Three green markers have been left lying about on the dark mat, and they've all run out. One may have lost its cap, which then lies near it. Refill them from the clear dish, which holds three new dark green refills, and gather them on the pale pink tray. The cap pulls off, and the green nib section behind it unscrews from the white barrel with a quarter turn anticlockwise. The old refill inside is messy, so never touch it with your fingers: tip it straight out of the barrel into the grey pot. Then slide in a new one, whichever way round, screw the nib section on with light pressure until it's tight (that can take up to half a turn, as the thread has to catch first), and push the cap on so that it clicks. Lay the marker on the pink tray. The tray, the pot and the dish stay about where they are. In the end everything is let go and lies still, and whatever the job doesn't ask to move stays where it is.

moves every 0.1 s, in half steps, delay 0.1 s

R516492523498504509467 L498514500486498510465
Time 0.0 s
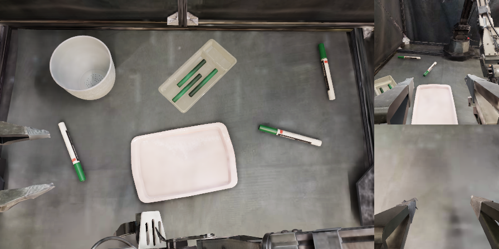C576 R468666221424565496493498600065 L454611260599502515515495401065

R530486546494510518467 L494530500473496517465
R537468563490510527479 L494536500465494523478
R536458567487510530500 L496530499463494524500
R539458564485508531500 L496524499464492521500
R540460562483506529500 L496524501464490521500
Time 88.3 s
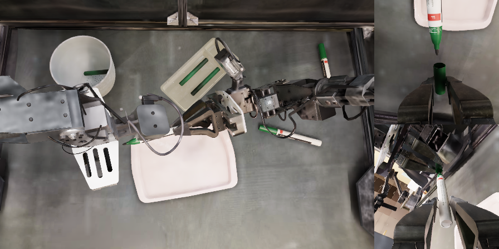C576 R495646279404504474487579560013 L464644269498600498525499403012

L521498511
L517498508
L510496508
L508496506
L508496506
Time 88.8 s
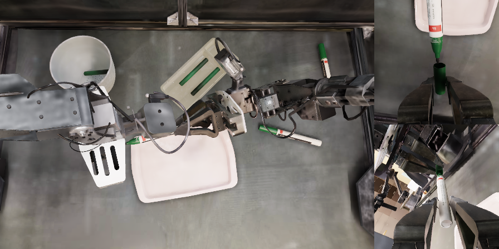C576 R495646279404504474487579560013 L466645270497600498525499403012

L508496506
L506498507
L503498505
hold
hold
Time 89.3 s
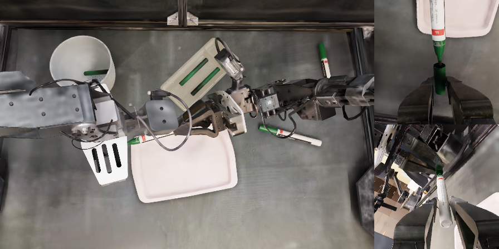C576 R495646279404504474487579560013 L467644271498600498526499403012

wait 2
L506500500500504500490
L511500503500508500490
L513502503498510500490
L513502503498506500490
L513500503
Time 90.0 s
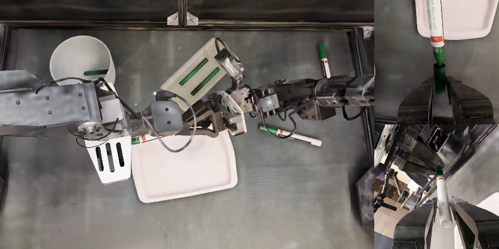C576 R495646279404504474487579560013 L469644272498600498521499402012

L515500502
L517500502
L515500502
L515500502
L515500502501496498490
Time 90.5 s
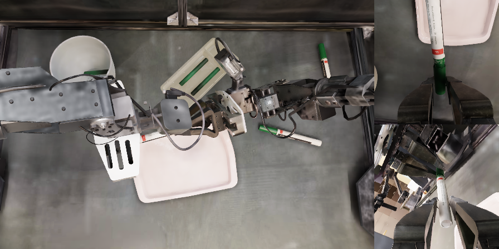C576 R495646279404504474487579560013 L472645272498600498521499402012

L516498500501494496490
L519500501502490493490
L523498502502490491490
L519498503502494493490
L513498501
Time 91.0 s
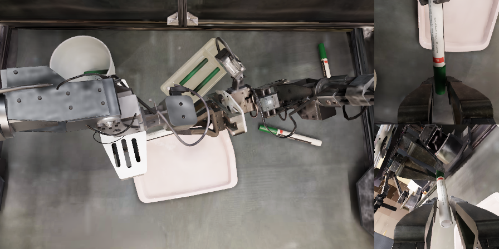C576 R495646279403504474487579560013 L474645273499600499525499403012

L511498501
L508498500
L508498500
L510496499
R497498497 L508498500
L510498499
L510496499
L510496499
R498498499500500502520 L510496499
R498498499500500502520 L510496499
R498498499500500502516 L510496499
hold
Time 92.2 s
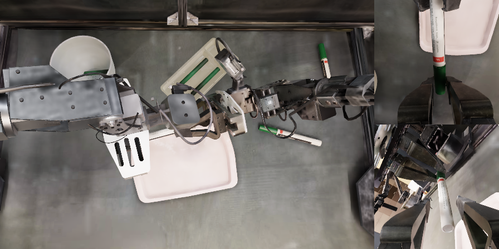C576 R495645278404503474486579560031 L475645273501600499526499403012

R501500504
R501502504
hold
R527502508
R553502515
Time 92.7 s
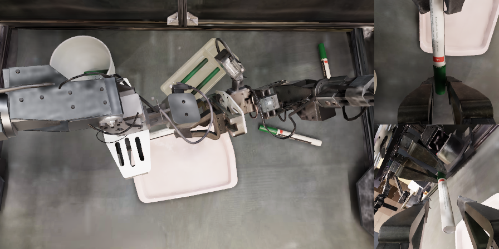C576 R497646278404503473486579560031 L475645273501600499526499404012

R574502523 L491516496
R580494529 L481532490500502498490
R568480526495514503500 L497552495500506498490
R555472523489528507500 L520562499501508496490
R532474513491524506500 L520548499500508498490
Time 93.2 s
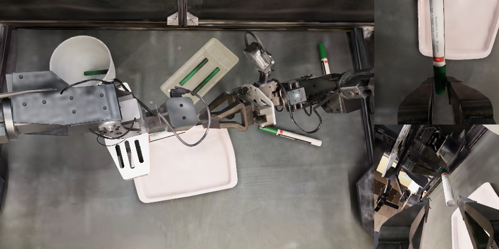C576 R510644284401501483490581558031 L478652274504600500525499403012

R533474514493528506500 L523556500500510500490
R538470519493536506500 L531562500500512500490
R531476515495528505500 L525550500500508500490
R533474516499530502500 L529548501501508498490
R541470516502536500500 L532558502501510496490
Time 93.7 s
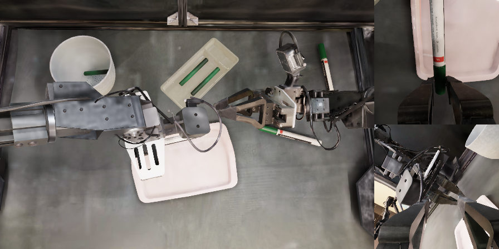C576 R517639288400496506500582557031 L483664274505600500520499402012

R550466518505542497500 L527560499501510496490
R552468520505544495500 L516552500501506498490
R553468522506544492500 L508538498
R555468523506544490500 L503530495
R555470523503542489500 L499518494
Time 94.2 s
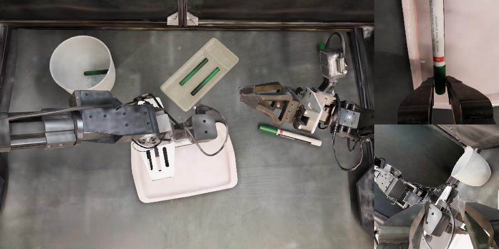C576 R526631294406498535520579558031 L486673275506600501518499402012

R550476520499538490500 L495510495
R541482516498530490500 L495504495
R534490512494524493500 L495504495499502502514
R529494509493518496500 L493506496499502502510
R522498507493514496500 L493504496499502502508
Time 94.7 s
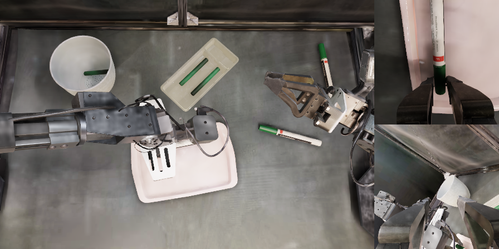C576 R535624298417502556536578551031 L486673275507600501518499402022

R518500506495510495500 L495504497
R515502502495508495500 L495502497
R513504503495508495500 L497502497
R513504503495508495500
R513504503495508495500
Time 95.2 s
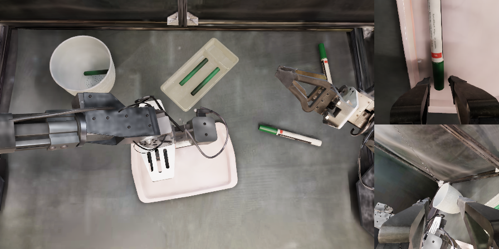C576 R539622300422504563541579546031 L486674274506600500517499401022

R509506502497504495500
R501510498
R500512498
R500512498
R499512496
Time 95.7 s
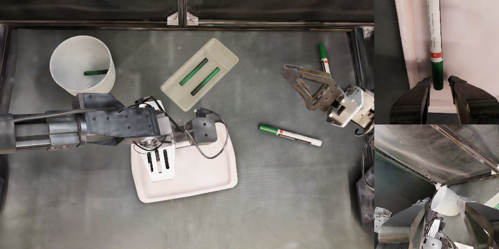C576 R539622300423505564542579544032 L486674274506600500517499401022

R500512498
R498512499
R498510499
R498504499
hold
hold
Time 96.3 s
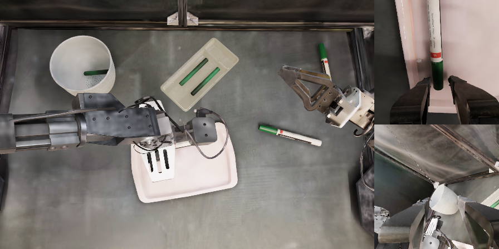C576 R539623300423508563543579543032 L485674274505600500517499401022

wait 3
R501508498484500500500 L498474500501502498500
R503522495467500498500 L497448497503506495500
R503524495456502499500 L501444498511514485500
R503524495456504499500 L505450497516524473500
R501520498456506499500 L507464496519530468510
R500520498456508499500 L507468496519532468510
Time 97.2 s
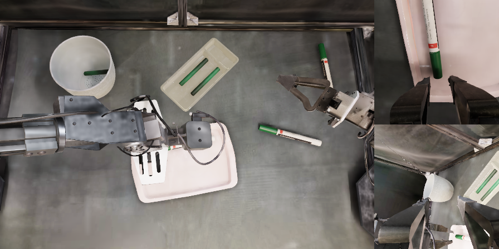C576 R540631298425530559546588514032 L484667274518598507503506400028

R497520497456508499500 L506470499519532468506
R497518497456510499500 L508470498521532468500
R500518498458512498500 L507470496521530468500
R500516498458512496500 L507470494519530468500
R500518498458514496500 L505472495519532468500
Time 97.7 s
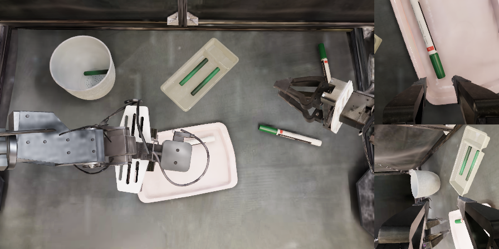C576 R541637296430551550548585479032 L484664273541590514483522404031

R500518500460516496500 L505472495519532468500
R500518500462518495500 L505470495518530466500
R500520500461520493500 L504472493516530467500
R500522498461520493500 L504472493516530467500
R499522496461522493500 L503474495516528467500
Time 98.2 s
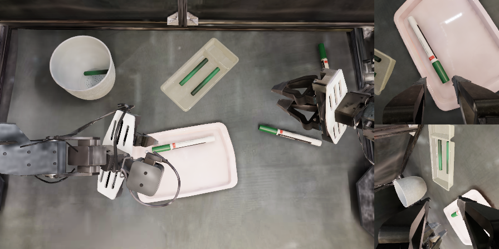C576 R542644296440569541547572448032 L483660271563577512467541415031

R499522496461524493500 L501474498516526467500
R497520497461524493500 L500474498516526467500
R497520497465524490500 L500474498516526465500
R498520499465526490500 L500474498516524465500
R500520498467528490500 L500472498515522463500
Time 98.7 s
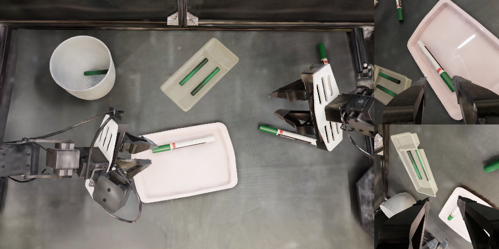C576 R543651295452583528539549422032 L483656271582558506463560430031

R500522498466528488500 L499474494513522462500
R500520498468530487500 L499474494509522461500
R500520498468530487500 L495480495507520463500
R499520496470530487500 L493482496505520462500
R499522496471532485500 L494484493504518460500
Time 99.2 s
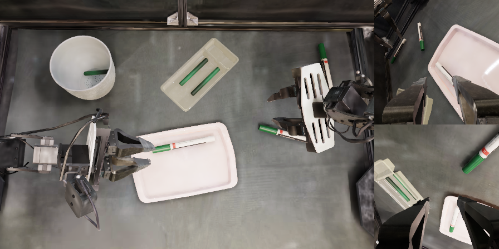C576 R544657293465592516526526407032 L483652269594534496470576442031

R501522498473534484500 L494484493500516459500
R501522496473534484500 L492482492498516459500
R500520498475534484500 L492482494496514458500
R499520496477536481500 L492482494494512458500
R499518496479534481500 L493490498493508473500
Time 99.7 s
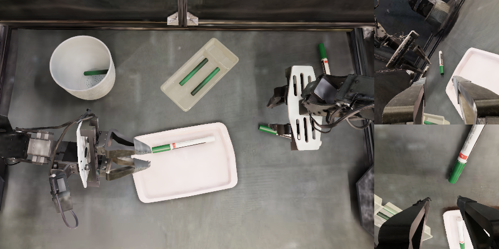C576 R545664292481598504503504400032 L483648267599503484488583446031

R499516496483528484500 L496494501495502487500
R500510498486524487500 L500500506
R500508500489522488500 L501500506
R498508499490522486500 L501502506
R498508500490524486500 L501502506
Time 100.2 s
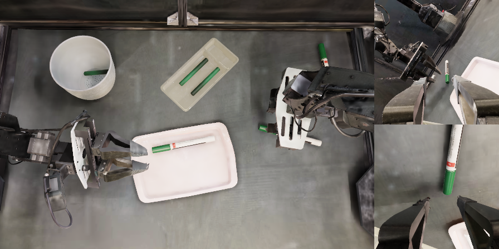C576 R546669291493600495485494401032 L482648267598498482492583445031

R498506499491520490500 L501500506
R498498500495512495500 L501498506
R498494500500506498500 L499500504
R497492503
R497492503
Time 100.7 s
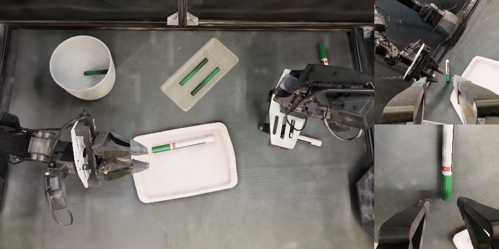C576 R546671291498600492479491403032 L482648267598497483492583445031

R495492503
R497492503
R497492503
R498494500
R499494502
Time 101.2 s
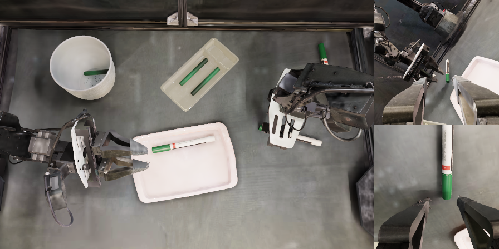C576 R546670291497600492477491403032 L482648267598497483492583444031

R499494502
R498496500
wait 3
R501502498
R504508493
R508510490
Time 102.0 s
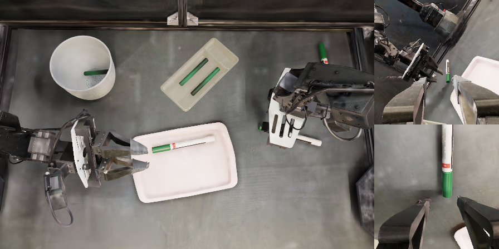C576 R546670291496600492477492403032 L482648268598497483493583444031

R511514487
R511516487
R511518487
R513520486498498499500
R511520487
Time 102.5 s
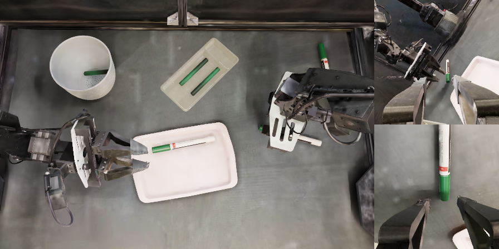C576 R546672290496600493477492403032 L482648268598497483493583444031

R512522489
R510524491
R510528491
R510528491497498495500
R510528491497498495500
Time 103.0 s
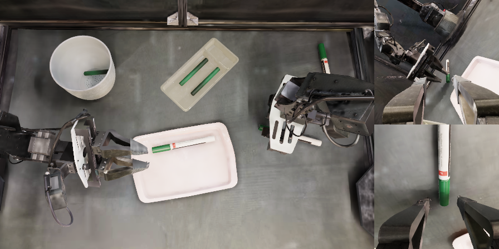C576 R546675290495600493477492403032 L482648268598497483493583444031

R510526491
R512528491
R512528491
R512528491
R510528491
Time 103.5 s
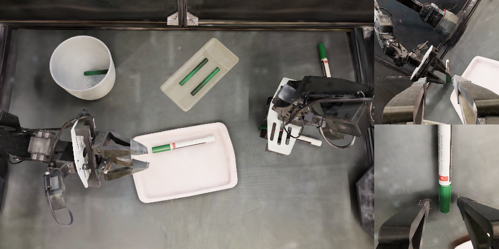C576 R546678290495600493477492403032 L482648268598497483493583444031

R510528491
R510526491
R500500500500500500500
R500500500
R504504499
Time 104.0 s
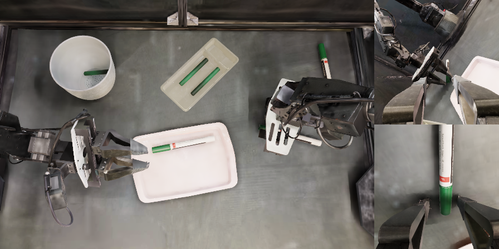C576 R546679290495600493477492403032 L482648268598497483493583444031

R504504499
R502504500500500498468
R503504497500500498468
R501504498500500500481
R502504500500500500486
R503504497500500498486
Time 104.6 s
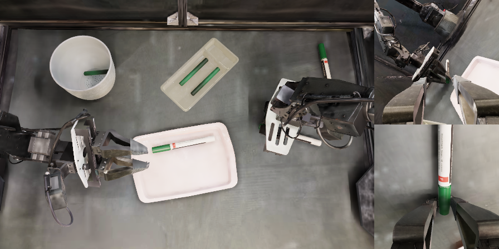C576 R546679290494600494477492403014 L482648268598497483493583444031

R505504497500500498486
R505504497
R505504497
R503502497
R501502498
R501502498
R503502497
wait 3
R499476496498494500490
R498448492498490499490
R492446494500476500490
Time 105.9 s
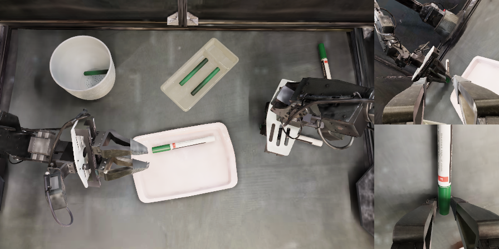C576 R548677288497600491479491403014 L482648268598497483493583444031

R481450499503462505490
R479462499503456505490
R477464500503454505490
R477466500503454505490
R477468498503454505490
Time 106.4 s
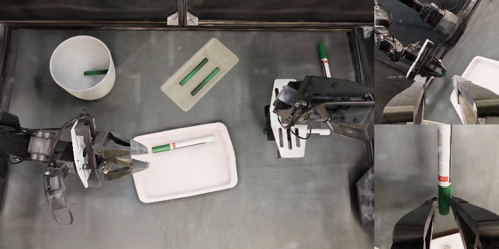C576 R546671285501600490511490401014 L482648268598497483493583444031

R475468498503456505490
R474468496503454505490
R475468498504454507490
R474468496504454507490
R472468497504454507490
